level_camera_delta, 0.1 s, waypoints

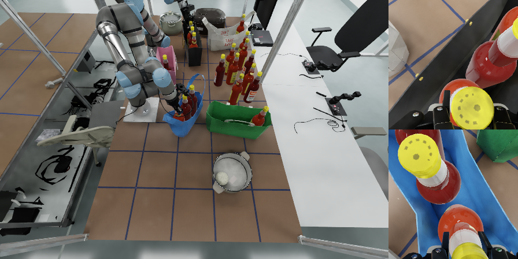R -94 772 582, 15 98 12, 62 0 -79, 37. L -23 774 1549, 36 88 -31, -66 1 -75, 37. Camera 1007, 1 86 50, 100 -1 0

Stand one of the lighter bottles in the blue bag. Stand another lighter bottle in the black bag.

R500501499500500501463 L500500500500500500463
